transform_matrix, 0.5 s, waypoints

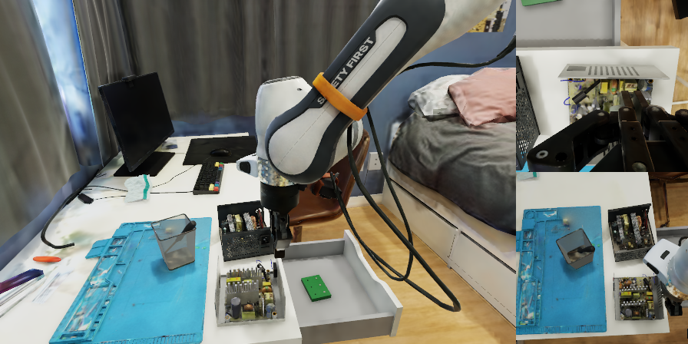R 432 212 138, -1 0 -100, -94 35 1, 4. Camera -1 456 535, 83 -38 -40, -43 -90 -2
matrix: -0.347 -0.938 -0.010 0.432 -0.938 0.347 0.004 0.212 0.000 0.011 -1.000 0.138; gripper: 0.004

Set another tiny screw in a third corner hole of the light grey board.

matrix: -0.355 -0.935 0.000 0.397 -0.935 0.355 0.004 0.241 -0.003 0.002 -1.000 0.124; gripper: 0.000
